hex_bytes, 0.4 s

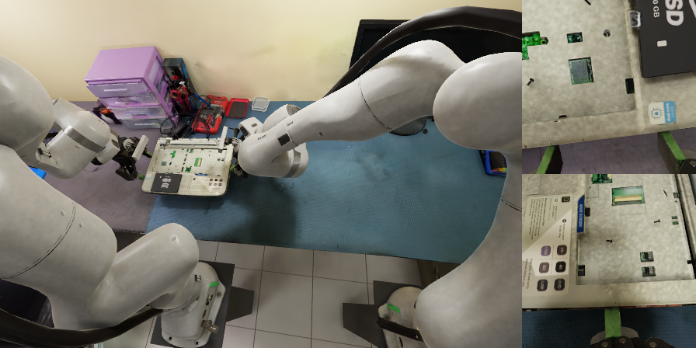R -185 734 408, -64 77 1, 2 0 100, 0. L -518 744 441, 25 97 -1, -11 2 -99, 88. Camera 802, -11 88 46, 99 12 0

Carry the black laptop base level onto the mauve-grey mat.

A98789A427F583780AFF84BA8E470E7FD7FD7E2000
